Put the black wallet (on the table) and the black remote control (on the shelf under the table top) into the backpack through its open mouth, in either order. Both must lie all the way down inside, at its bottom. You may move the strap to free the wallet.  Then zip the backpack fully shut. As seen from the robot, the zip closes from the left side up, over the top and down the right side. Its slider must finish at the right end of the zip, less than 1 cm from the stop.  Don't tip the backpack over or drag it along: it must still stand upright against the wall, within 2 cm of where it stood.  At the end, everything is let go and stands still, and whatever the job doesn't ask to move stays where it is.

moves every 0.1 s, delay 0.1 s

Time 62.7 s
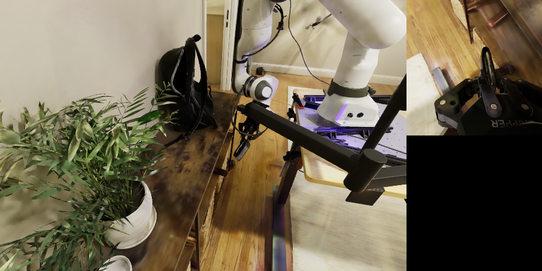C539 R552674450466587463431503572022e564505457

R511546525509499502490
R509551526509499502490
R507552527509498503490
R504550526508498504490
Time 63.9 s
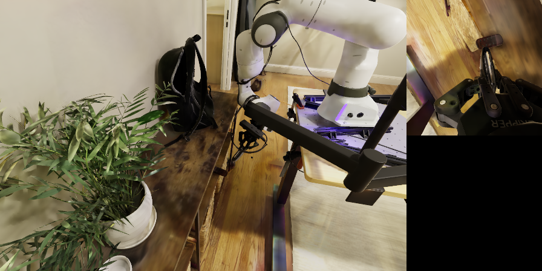C539 R555708474458590488431477569022e560538458

R495547523508498506490
R494547521507498506490
R494545519507498506490e516548510
R494538515506498506490e516540514
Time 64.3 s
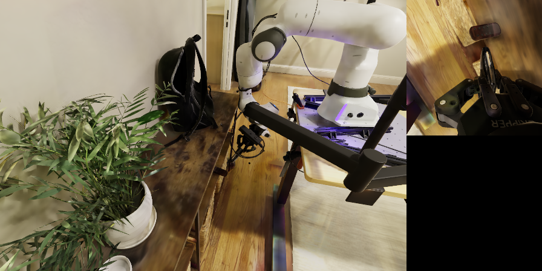C539 R554717479455589494432470567022e562548458

R494535507504499506490
R494531502502499505490
R494528498501500505490
R495524496501500505490e517523519
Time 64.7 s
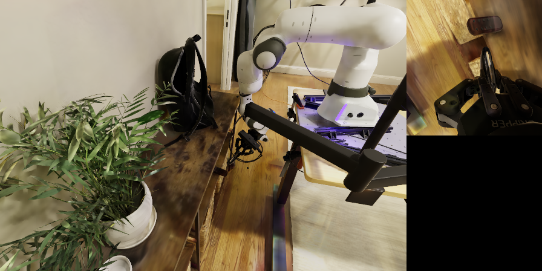C539 R551725481451587497433465565022e564557459

R496522496501500504490e517520521
R497519497501500504490
R499518501501501503490
R500517500
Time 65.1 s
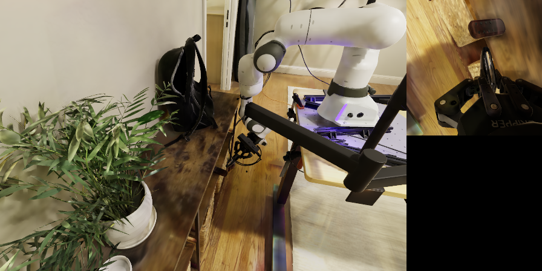C539 R549729479448586497434462565022e567561461

R500518498e516517518
R500516497501500502490e516515519
R501514499
R503511502
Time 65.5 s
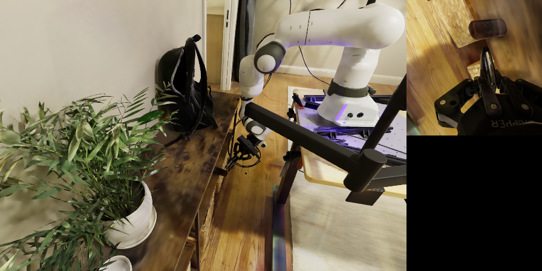C539 R548731478447585497434461564022e568562464

R504510503
R503509501
R503508499
R503507499
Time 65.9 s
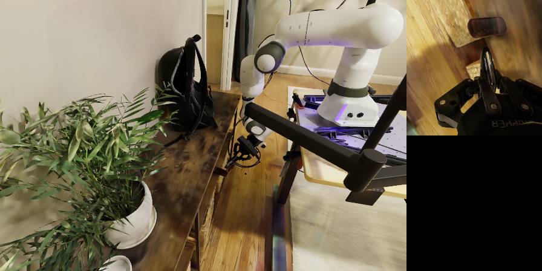C539 R548732479447585498435460564022e570564466

R503506499
R502503500
hold
hold
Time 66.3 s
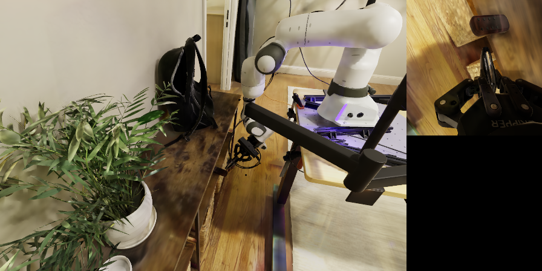C539 R549734479446584499435460565022e571565467

R499499499
R500499498
R500499499
hold
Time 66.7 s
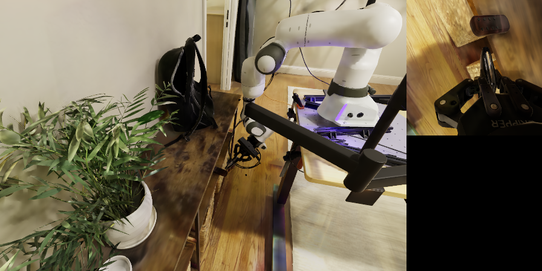C539 R549734479446584498434460564022e572565467

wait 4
R498501496
R495503492500500499490
R491504489
R488504488e501504498
R487504488e501504499
R488504490
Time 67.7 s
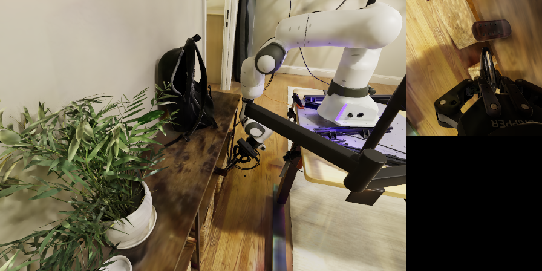C539 R546734475447585497434462564022e571565466

R490503493
R492503495
R495502497
R497500498e503500506
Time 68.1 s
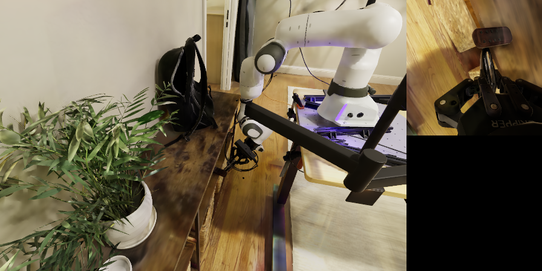C539 R544734472447585496433462564022e571565466

R498498500e503498508
R498496502
R498494504502502500490
R498492504
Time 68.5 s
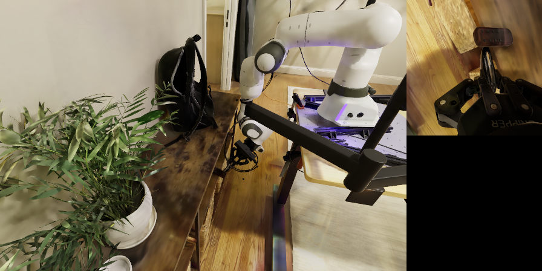C539 R544734471447585495433462564022e571565467

R498490503
R499489501
R500488500
R501487499e500487511
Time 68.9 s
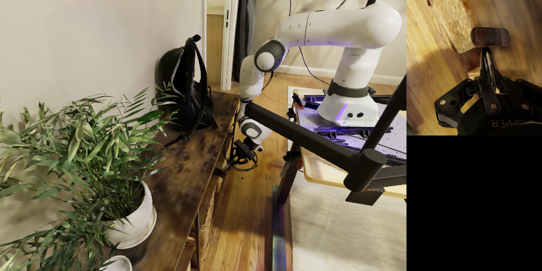C539 R543733472447585496433462564022e571565468

R502489500e501488511
R502490501
R502492502
R502493501
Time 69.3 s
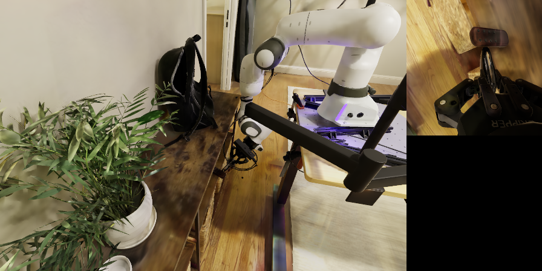C539 R543732471447585496434462564022e572563469

R502493500
R502493499
R502494500
R501495501
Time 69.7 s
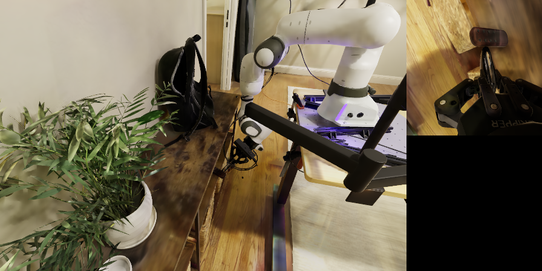C539 R543731471448585497434462564022e572562470

R501497501
hold
hold
hold
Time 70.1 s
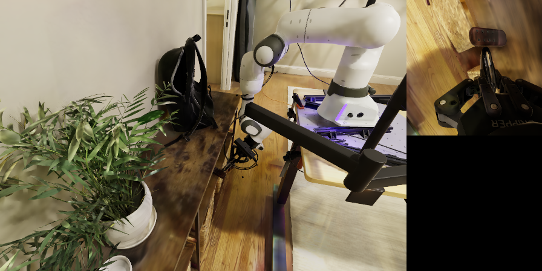C539 R543730472448585498434461564022e571561470

R499502500
R498502500
R498502500
R499502500
R499502501
R499502501
R499502501
R500502501
R500502501
R500502501
R504504502498502500490
R507505503496504500490
R510510501493507500490
R512514498490510500490
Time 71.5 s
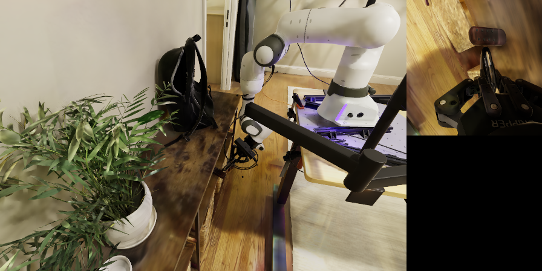C539 R544730472448585498435462566022e572561471

R508517495489511501490
R504519493488511501490
R498517492489509501490
R494514492491507501490
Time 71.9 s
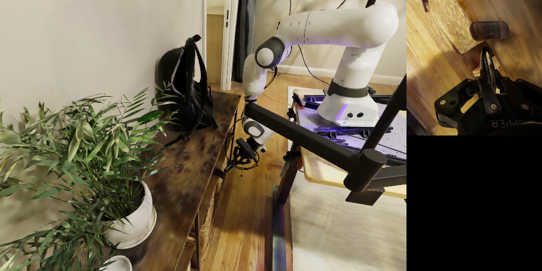C539 R547734472447585496444468577022e575565473

R491510492493504500490
R489507490495501499490
R490504490497499499490
R489503491
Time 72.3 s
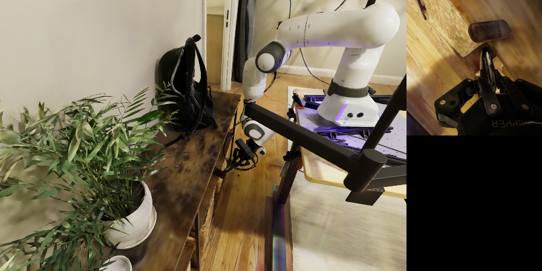C539 R545736470446584494447472580022e574568469

R491503494
R494503497
R494503498
R496503499
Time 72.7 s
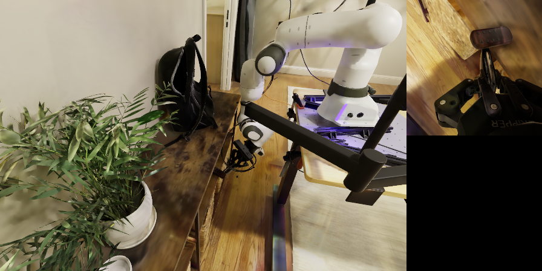C539 R543736468446584493447472580022e572568465

R497503499
R497503500
R498503500
R498503500
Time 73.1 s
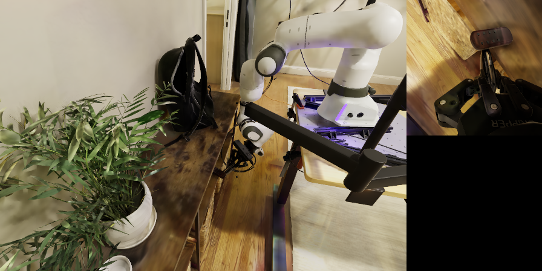C539 R543736468446584493446472580022e571568464

R498503500
R498502500
R498502499
R498502499
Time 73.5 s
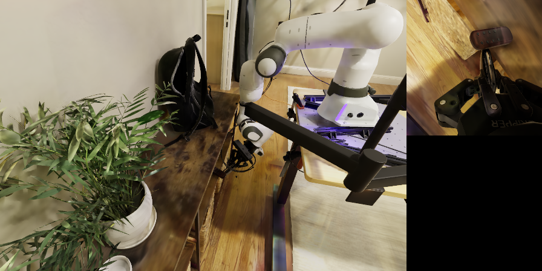C539 R543736468447584493447473580022e571568463

R498501500
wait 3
R498501499
R497501498
R497499498
R497498498
R496496498
R496494498e501494508
R495492498e500492510
R495490498
R494488497
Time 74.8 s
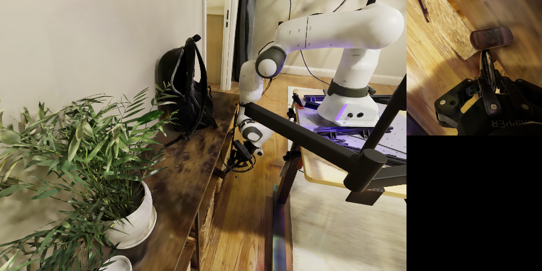C539 R543736468447584493447473580022e571568462

R494486497
R493484497
R493483496
R493483496
R493483497
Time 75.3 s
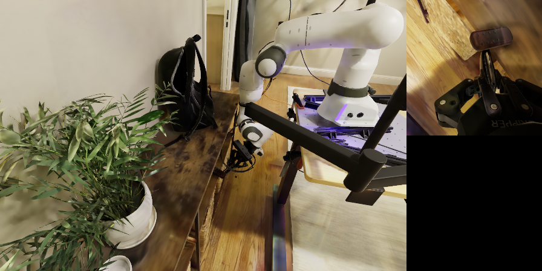C539 R543736467447584493447473581022e571568462

R493484497
R493484497
R494486498
R496489500e500489511
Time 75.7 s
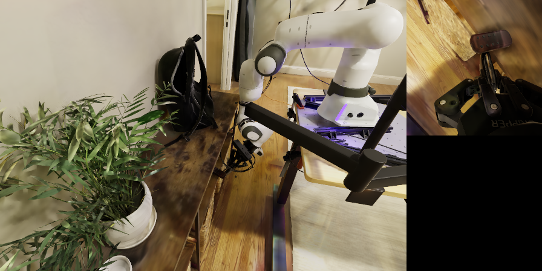C539 R542734467447584493447473580022e570566463

R498493501
R501497503
R502500504
R503502503
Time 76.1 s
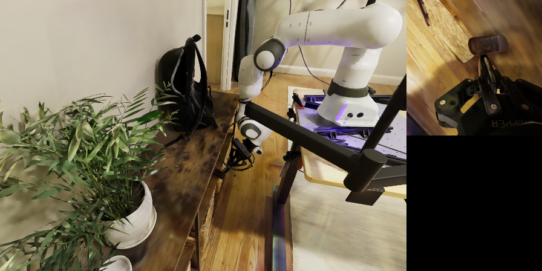C539 R540731466446584493447473580022e570563466

R503503503
R502503502
R502503502
R502503502
R502503502
R502503502
R502503501
R501503500
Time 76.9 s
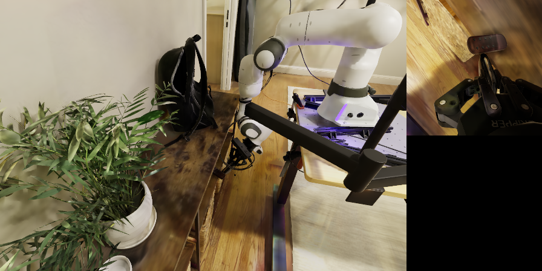C539 R541731467446584494447472580023e570563466

R501503498
R500503497
R500503497
R507503500
R514503502
R520495506497500499490
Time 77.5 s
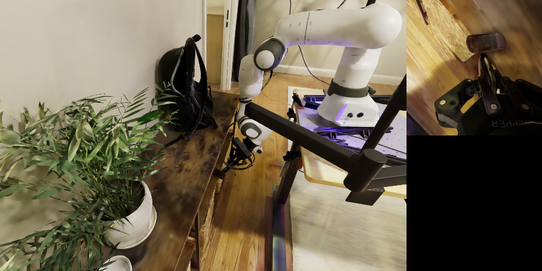C539 R541732468446584494447472580023e570563467

R525487507494501499490
R526474508490502498490
R526461508487503498490
R522450507486504498490
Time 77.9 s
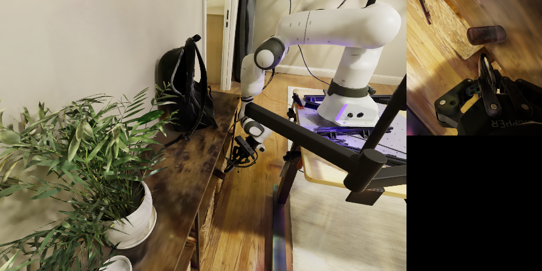C539 R546731471447584490447476581023e572562470

R519443506486504498490
R515440504486504498490
R512439502486504499490
R505441504486508500490
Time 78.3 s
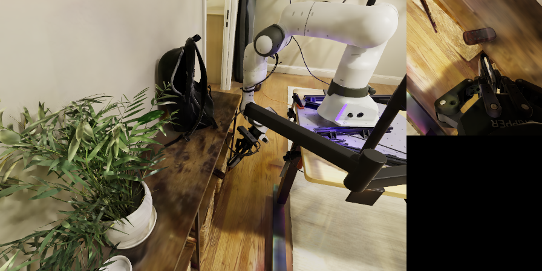C539 R550719476447583482450486585022e574552479

R499444507486512501490
R490451509487517502490
R483457509488521503490
R479463501490523503490
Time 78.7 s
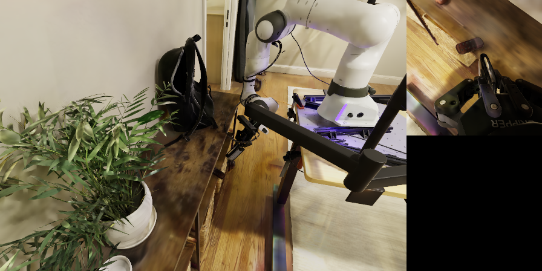C539 R547707482443580481461495592022e576541485

R478469495491525503490
R482475485493527502490
R486480477495527502490
R488496478497523505490
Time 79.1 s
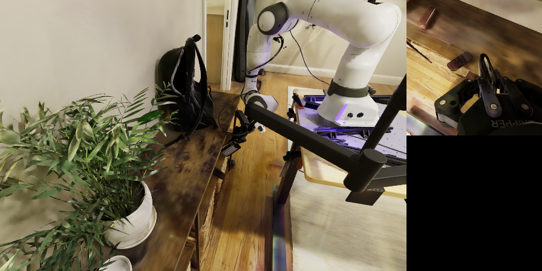C539 R540701483436577490485500599022e578536487

R489510482499518508490
R491523491500511510490
R494534497501507511490
R495539501502503511490
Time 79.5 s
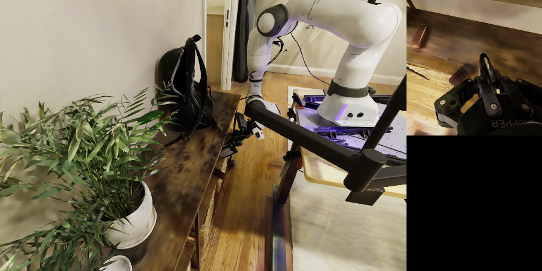C539 R535702479429571499501502600022e578540487

R495540503502501511490
R498535500501499507490
R499528498501498504490
R499520496
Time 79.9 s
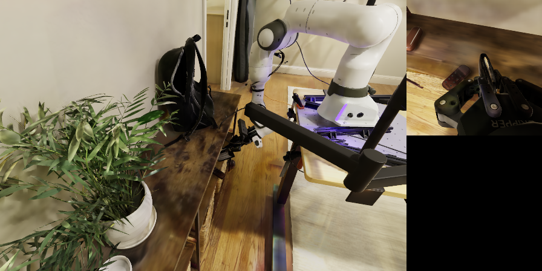C539 R534713481422563503504500600022e581553487

R498514495e497515490
R504512494e497512491
R511512493
R516513491
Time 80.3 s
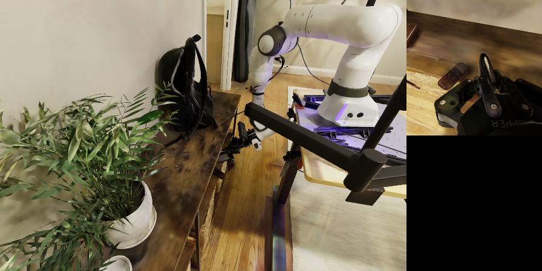C539 R533716482422562503504499600022e582558486

R518514491
R513511491
R511511491
R512512491498498499490
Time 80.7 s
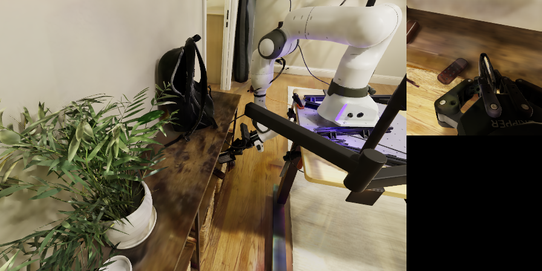C539 R537718482421561504504499600022e583560486

R514513491498498498490
R514514491498499498490e497510491
R513514491497499498490e497511491
R513515491497499498490
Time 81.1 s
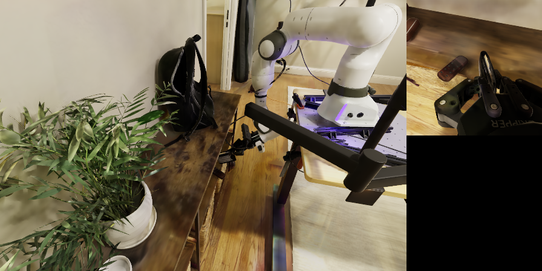C539 R539719482421561504503499600022e583561486

R512515491498499498490
R510514491
R508512491
R505511492
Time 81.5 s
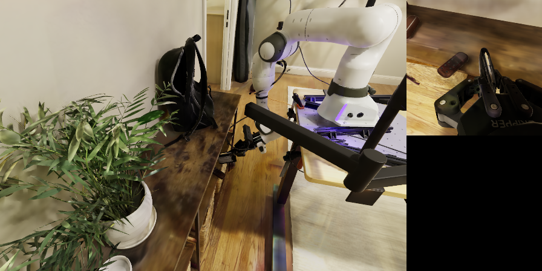C539 R541721481421562504504499600022e584562485

R504509492
R503508492
R502508492
R502508492
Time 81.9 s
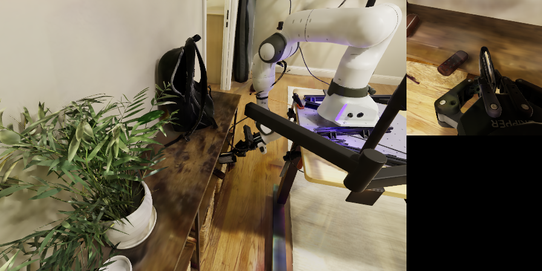C539 R542721481421562503504499600022e584563485

R500506492
R499504493
R499502495
R500501497
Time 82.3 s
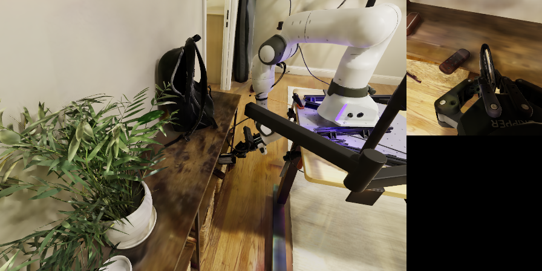C539 R542723480422562502503500600022e583564483

hold
R502500500
R502499501
R502499502
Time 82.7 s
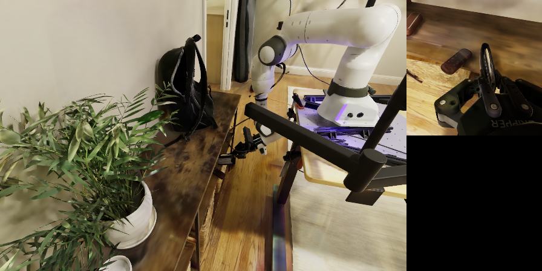C539 R542724479422562501502500600022e583565483

R502499502
R502499502
R502499502
R501499502
R501499502
R501491501500500500490
R501484499500499500490
R506482493501492501490
R511480487502485501490
R515486484505479500490
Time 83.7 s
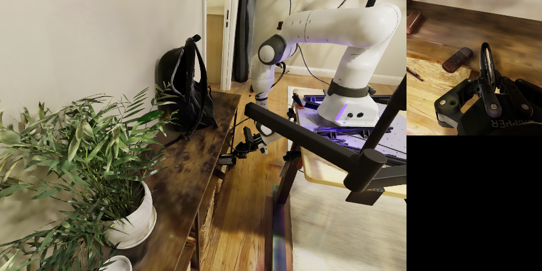C539 R543723478423563500500501600022e582564483

R516493482507476498490
R512504482510478494490
R509513483512480490490
R507520485514482486490
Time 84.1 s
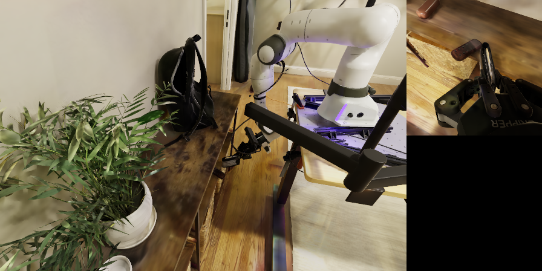C539 R549724475427568490482495598022e580563481

R503523489515485485490
R500524490516486485490
R500524489516486485490
R499518492512489490490
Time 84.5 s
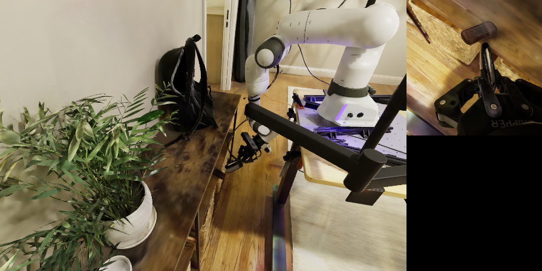C539 R552730471442581491467487594022e574563473

R497515493513488493490
R495513497515486495490e496510482
R492512500513488497490e500510490
R488510501508491499490
